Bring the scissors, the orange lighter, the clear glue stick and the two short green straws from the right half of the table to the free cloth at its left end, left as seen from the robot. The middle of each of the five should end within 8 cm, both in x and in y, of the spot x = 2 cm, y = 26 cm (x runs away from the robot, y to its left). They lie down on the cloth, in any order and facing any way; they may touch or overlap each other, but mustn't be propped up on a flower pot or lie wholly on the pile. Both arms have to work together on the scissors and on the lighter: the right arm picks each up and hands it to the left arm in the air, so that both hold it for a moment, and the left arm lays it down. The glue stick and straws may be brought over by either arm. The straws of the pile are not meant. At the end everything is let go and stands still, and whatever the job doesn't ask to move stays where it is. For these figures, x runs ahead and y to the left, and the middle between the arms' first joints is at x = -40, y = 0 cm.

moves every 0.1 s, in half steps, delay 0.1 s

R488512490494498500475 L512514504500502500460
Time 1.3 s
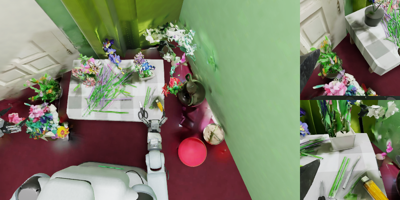C582 R507831290496531595600499504102e516804126 L339794277544556570585498448102e324761136

R478522480486494500475 L526528508500506502460
R470526473478490498483 L548546515498524504469e461460531
R468524473472488497500 L560558517496540506488e439446561
R466522473472488497500 L556574515492548508500
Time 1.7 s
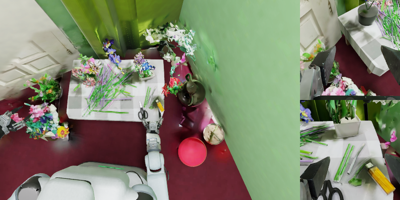C582 R503837286493544590600499509077e518803126 L346800280551557564578500438062e320758141

R466518477474486498500 L556574517492552510500
R466520477472486497500e553502533 L556572519492552510500
R470518479472488497500e629472562 L556572517492552510500
R468518479472486497500 L554574517494552510500
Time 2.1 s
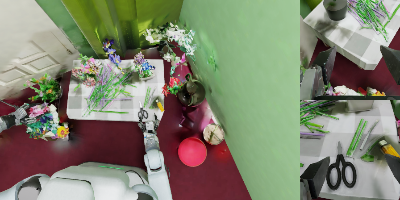C582 R497843280486563577599501517077e529801131 L360814283566564538549502413061e306750164

R468522475472484493500 L552572519494552510500
R472520478480488494500e610442594 L552574519492552510500
R474518482488492496500e555468559 L552572519492552510500
R482510490494496500500 L546570517494544510500
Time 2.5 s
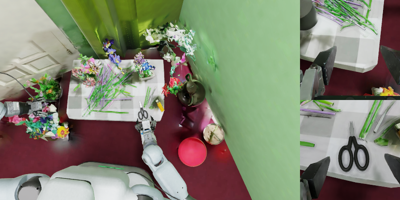C582 R491848275482576563597502524077e557790150 L372828287571570508511500401061e301744195

R492502498 L544568519496538510500
Re528474522 L532552513496522506500
Re535466531 L522536510498508502500
L506522504
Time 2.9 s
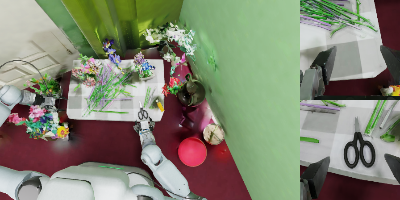C582 R490849274481576562597503525077e561787154 L381839290568573490488498401061e304740219

L502508500
hold
hold
hold
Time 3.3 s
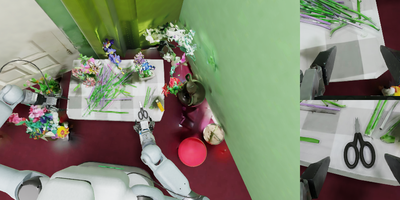C582 R489849274481576562597503525077e562786156 L382841291567573490487497401061e305740221

hold
hold
hold
hold
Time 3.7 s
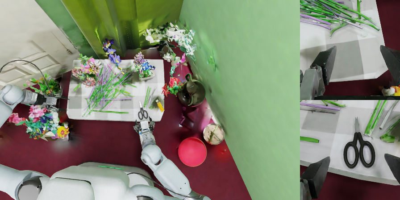C582 R490849274481576562597503525077e563786156 L382841291567573490487497401061e305740221

hold
R502514508
R502528514
R502540520e505506530
R502546522500502500500e509506538
R504540518
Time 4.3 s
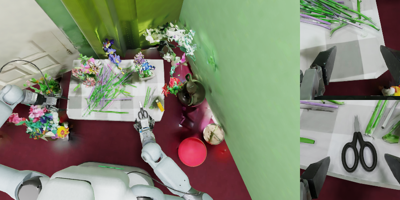C582 R490855277481576562597503525077e563787159 L382841291567573490488497401061e305740221

R500530512
R496520508e508496524
R498514506e513488528
R502508504
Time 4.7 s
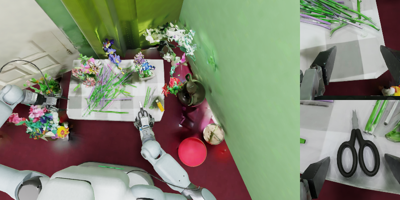C582 R490860279482576562597503524077e564788164 L382841291567573490488497401061e305740221

hold
hold
hold
hold
R498500500500500500468 L500500500500500500478
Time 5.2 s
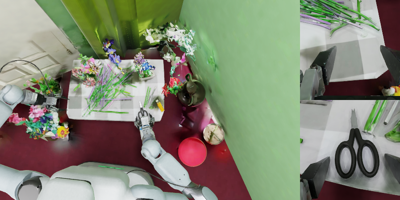C582 R490861280482576562597503525077e565787166 L382841291567573490488497401061e305740221

R498500500500500500468 L500500500500500500478
R498500500500500500478 L500500500500500500485
R500498500500500500485
R500498500500500500485
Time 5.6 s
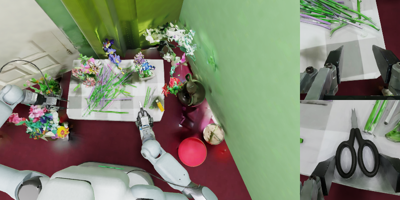C582 R490861280482576562597503525061e565787166 L382841291567573490488497401040e305740221

R500500500500500500485
hold
R500482498
R500462496
R494438494502480500490
R488428492500458500490e563382533
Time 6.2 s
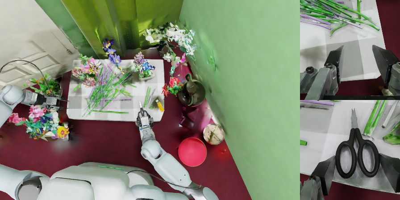C582 R489856279480577561596503527061e566783166 L382841291567573490488497401040e305740221

R476432502502444498490e555388545 L518498496
R458440509504438498490 L536494495
R448464509500436498490 L566490489
R446476517500436498490 L584486490
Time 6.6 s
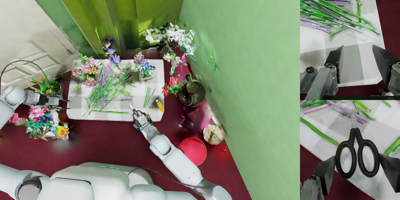C582 R480844277456577547576503565061e575768174 L386841290567573490488497401040e305740222

R440488521500438500490 L606480486
R438494523502438500490e482538594 L616478484
R436498521500438500490e476532612 L622480480
R436498523500436500490 L620486478
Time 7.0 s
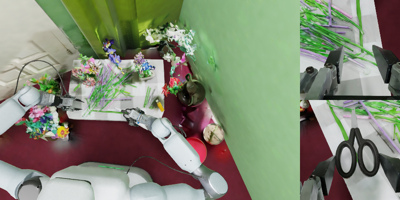C582 R466841278439577521537503593061e572775190 L407838289567573490489497401040e308740229

R434498525500458500490 L616500478
R434500527500480500490 L612510480
R444500513500490500490 L588520482
R460500509 L564524485
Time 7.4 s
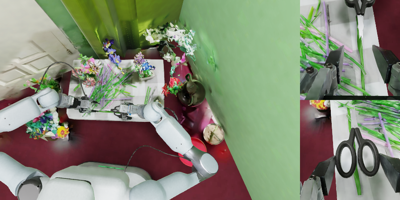C582 R452840282435576504510503599061e565781208 L430839286568573490488498401040e315740242

R482502506 L540522491
R494502502e504486512 L528516495
Re508480508 L518510500
R504502500 L514508500
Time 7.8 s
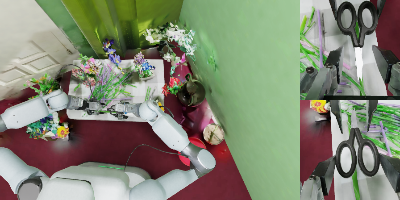C582 R448840283435576504510503599061e563782212 L439843284568573489487497401040e320742248

L506504500e508492510
Le506490506
hold
hold
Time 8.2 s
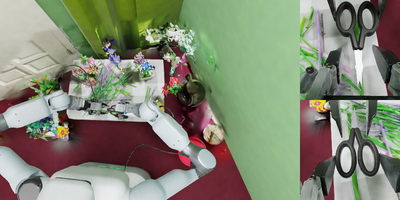C582 R448841283436576504510503599061e563781213 L440844284567573489488497401040e321742250

hold
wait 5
L500498500500500500461
L500500500500500500461
L500500500500500500473
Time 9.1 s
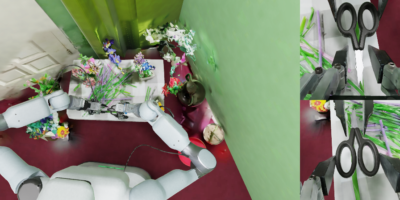C582 R448841283436576504510503599061e563781213 L440844284567573490488497401022e321741250

L500500500500500500485
L500500500500500500485
L500500500500500500485
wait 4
R500498502500500500516
R500498502500500500516 L500498500
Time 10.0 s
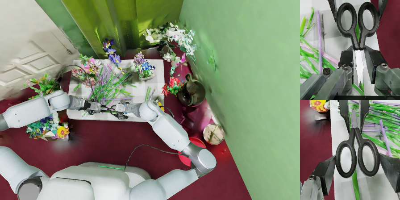C582 R448841283436576504510503599061e563781213 L440844284567573490488497401016e321741250

R500496500500500500513 L500496500
R500496498 L500494500
R518496498e514476496 L480496504
R534496497e522466488 L462500507
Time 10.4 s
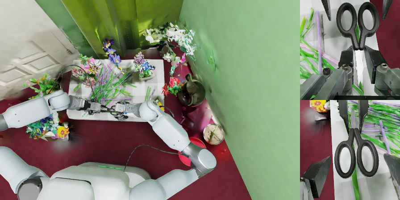C582 R448840282435576504510503599075e564780212 L439843284567573489487497401016e320741249

R560498497500504498500 L432504513500494502490
R572496491500506500500 L412506518500490502490
R594502494500528500500 L390508522500486500490
R608508496498548500500 L374508522500484500490
